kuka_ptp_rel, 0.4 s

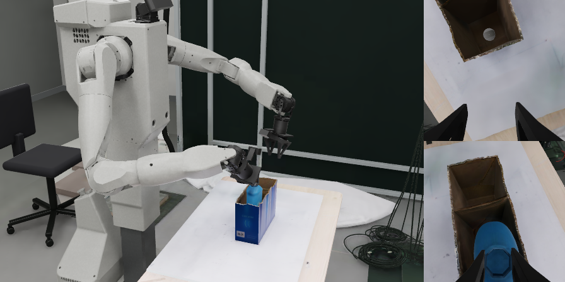R joints -14 -29 19 97 11 -31 70, 573 -110 226, 18 68 -71, 97 -25 1, 25. L joints 65 41 -79 -88 -2 18 78, 595 116 257, -10 -22 -97, -91 42 0, 44. Camera 986 -1642 965, -33 88 -34, 94 35 0

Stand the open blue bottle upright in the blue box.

R: PTP_REL {A1 0.52, A2 0.42, A3 0.21, A4 -1.37, A5 0.16, A6 1.53, A7 -0.83}
R: GRIP(14.6)
L: GRIP(46.0)
